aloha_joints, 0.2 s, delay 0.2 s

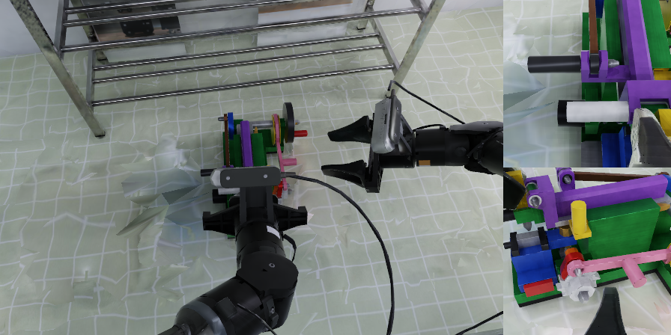R joints -2 110 -61 -94 -61 49, 402 -123 121, 34 84 -42, 93 -36 2, 60. L joints -58 99 -61 70 43 -105, 337 25 132, 77 -5 -63, -8 -100 -1, 18. Camera 92 59 676, 47 -7 -88, -14 -99 0
[-1.004, 1.728, -1.067, 1.218, 0.755, -1.829, 0.17, -0.043, 1.924, -1.068, -1.642, -1.065, 0.863, 0.59]

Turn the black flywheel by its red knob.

[-1.009, 1.723, -1.067, 1.227, 0.763, -1.841, 0.16, -0.043, 1.924, -1.068, -1.642, -1.065, 0.863, 0.59]
